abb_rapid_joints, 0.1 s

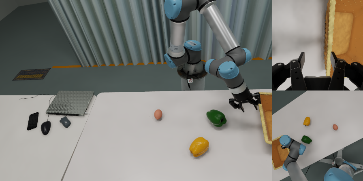R joints 153 -102 -114 -37 111 221, 301 490 140, -19 40 -90, -38 81 44, 58. Camera 1063 597 1039, -44 -56 -70, -63 75 -20
MoveAbsJ [152.6,-102.3,-113.8,-37.0,110.6,220.7], vmax, fine, tool0;
g_MoveTo 57.7;

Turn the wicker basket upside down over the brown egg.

MoveAbsJ [156.2,-106.0,-112.2,-32.8,110.2,224.4], vmax, fine, tool0;
g_MoveTo 57.8;
